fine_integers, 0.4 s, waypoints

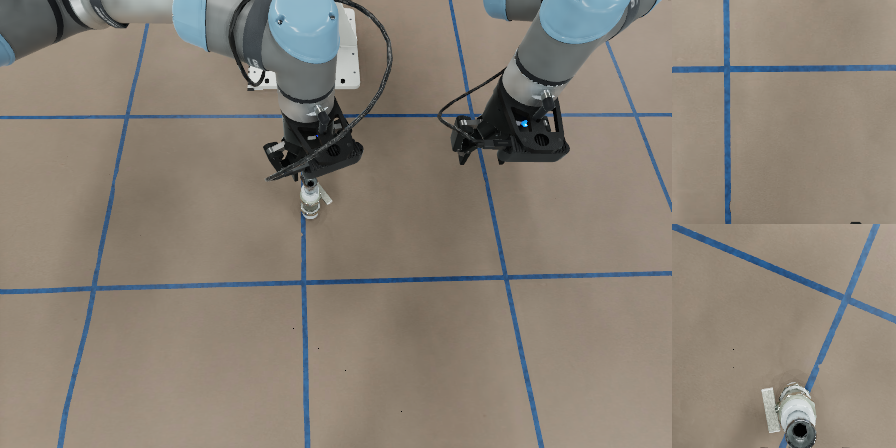R 448 7 170, 0 0 -100, 37 -93 0, 52. L 453 299 204, 0 0 -100, -2 -100 0, 65. Camera 841 5 812, -41 6 -91, 5 100 5
44837,704,16978,30806,5989,-21,5150,45329,29870,20419,31392,-256,-13,6474

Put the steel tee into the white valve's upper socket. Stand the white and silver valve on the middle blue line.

44851,792,21549,30825,6010,12,5163,45325,29851,20445,31390,-260,-10,6395
